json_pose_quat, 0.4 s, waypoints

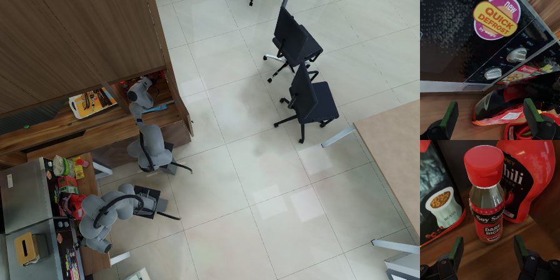R 40 -693 540, 5 -79 -61, -100 -7 1, 74. L 350 519 186, 93 -10 -34, 16 -73 66, 91. Camera -619 173 2121, 6 -29 -95, -98 -21 0
{"right": {"position": [0.040, -0.693, 0.540], "rotation": [0.302, 0.658, -0.610, 0.321], "gripper": 0.074}, "left": {"position": [0.350, 0.519, 0.186], "rotation": [0.248, 0.773, 0.271, 0.518], "gripper": 0.091}}

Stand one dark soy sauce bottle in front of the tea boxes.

{"right": {"position": [0.046, -0.751, 0.543], "rotation": [0.301, 0.658, -0.611, 0.320]}}
